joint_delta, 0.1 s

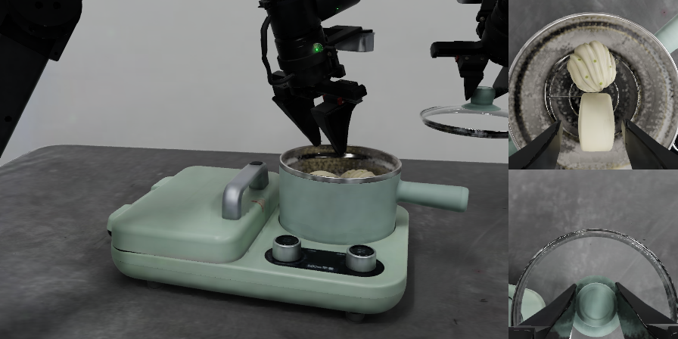R joints 5 84 79 -42 -4 -1, 414 -261 222, 63 8 -77, 13 -99 0, 30. L joints -49 121 121 -68 1 1, 325 -60 169, 22 -27 -94, -76 -64 0, 45. Camera -332 -79 337, 94 16 -30, 17 -99 0

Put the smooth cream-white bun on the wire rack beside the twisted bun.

R503499498501500500470 L529455479495503507501
